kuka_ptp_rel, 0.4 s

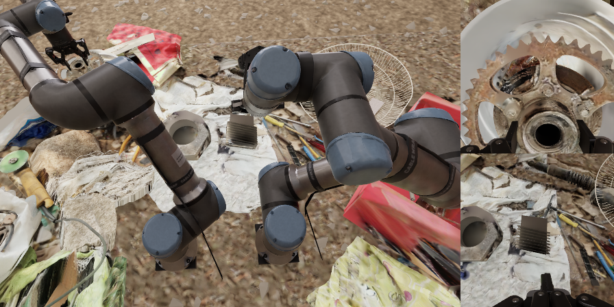R joints 0 -37 -107 -127 62 90, 260 -102 426, 48 -1 -88, 0 -100 1, 0. L joints -51 -129 -48 -92 90 20, 677 549 249, 0 -1 -100, 32 -95 1, 63. Camera -188 -23 984, 50 -1 -87, -6 -100 -2

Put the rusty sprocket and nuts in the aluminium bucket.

R: GRIP(0.0)
L: PTP_REL {A1 -0.01, A2 -1.49, A3 -10.97, A4 12.45, A5 0.00, A6 -0.01}
L: GRIP(22.2)
